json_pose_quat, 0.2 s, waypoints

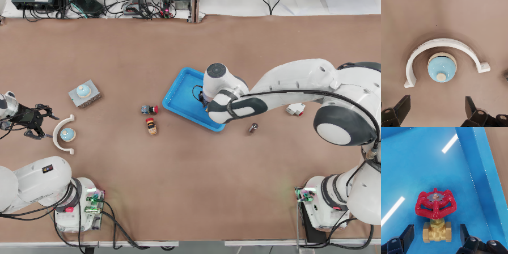R 390 -59 19, -1 0 -100, -71 -71 1, 67. L 276 638 109, -5 -42 -91, 99 -12 0, 76. Camera -70 35 1045, 35 0 -94, 0 -100 0
{"right": {"position": [0.390, -0.059, 0.019], "rotation": [0.003, 0.924, -0.382, -0.004], "gripper": 0.067}, "left": {"position": [0.276, 0.638, 0.109], "rotation": [0.142, 0.730, 0.648, -0.163], "gripper": 0.076}}

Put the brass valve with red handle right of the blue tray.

{"right": {"position": [0.391, -0.059, 0.019], "gripper": 0.063}, "left": {"gripper": 0.075}}
